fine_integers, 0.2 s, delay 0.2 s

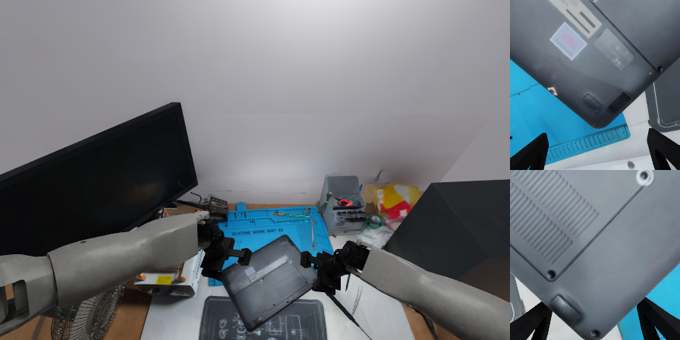R 496 -156 24, 8 35 -93, 97 -23 0, 70. L 505 148 87, -4 -19 -98, -97 24 0, 81. Base. Camera 157 61 875, 71 -1 -71, 0 -100 2
49564,-15626,2384,-22565,-17897,-4176,7021,50486,14760,8689,18408,-23444,1889,8130,0,0,0

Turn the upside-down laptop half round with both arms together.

49561,-14480,2516,-22590,-17917,-4189,6821,50577,14399,10136,18408,-23444,1889,8220,0,0,-3
